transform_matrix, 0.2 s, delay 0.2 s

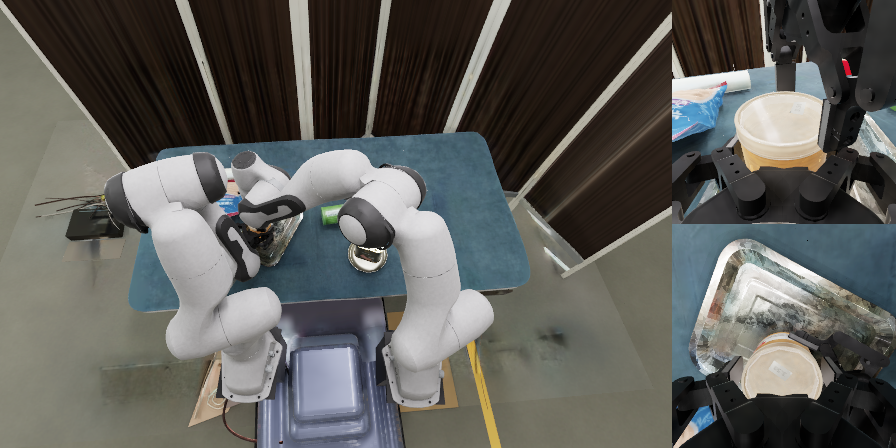R 426 256 71, 0 -1 -100, -100 -6 0, 80. L 425 274 32, 90 -30 -31, -32 -95 0, 81. Camera -185 11 1161, 48 -1 -88, 3 -100 2
right matrix: 0.061 -0.998 0.004 0.426 -0.998 -0.061 -0.011 0.256 0.012 -0.003 -1.000 0.071; gripper: 0.080
left matrix: 0.298 -0.318 0.900 0.425 -0.101 -0.948 -0.301 0.274 0.949 -0.001 -0.315 0.032; gripper: 0.081

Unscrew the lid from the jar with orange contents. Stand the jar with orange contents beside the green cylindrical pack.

right matrix: 0.277 -0.961 -0.004 0.430 -0.961 -0.277 -0.004 0.258 0.003 0.005 -1.000 0.069; gripper: 0.066
left matrix: 0.298 -0.320 0.900 0.425 -0.101 -0.948 -0.303 0.274 0.949 -0.001 -0.314 0.032; gripper: 0.066
